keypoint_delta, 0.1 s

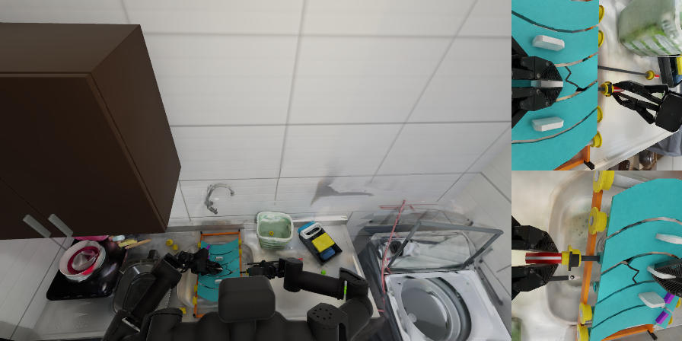R 30 1306 490, -45 84 29, -9 -37 93, 16. L -162 1270 483, 71 70 7, 9 0 -100, 8. Camera 1352, 2 72 70, 100 -3 0

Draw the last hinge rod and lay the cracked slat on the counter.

R514502502502496516505507487 L500500500499500508501500492
